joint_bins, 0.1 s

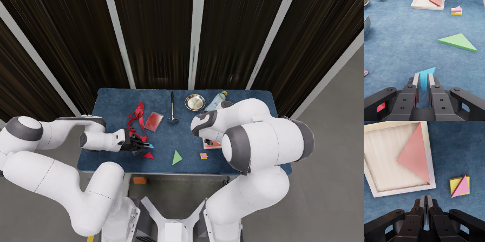R joints 29 -4 -21 -162 22 158 38, 362 -184 79, -1 17 -99, -100 8 2, 1. L joints 76 52 -42 -141 144 207 -73, 330 154 68, 19 -79 -58, -97 -23 -1, 10. Camera -169 -37 1127, 53 -1 -85, 1 -100 1

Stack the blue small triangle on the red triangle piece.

127 131 126 130 134 127 116 0 129 129 131 128 129 129 130 0
